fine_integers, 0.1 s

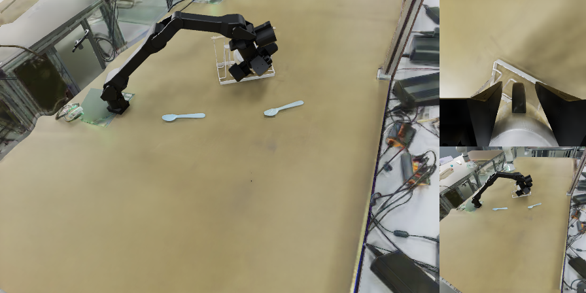R 462 312 75, 7 50 -86, -61 -66 -44, 46. Camera 799 -608 766, -34 56 -76, 91 41 -10
46174,31158,7491,-24700,8680,1375,4586

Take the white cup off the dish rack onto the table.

46188,31372,7111,-24765,8734,1452,94
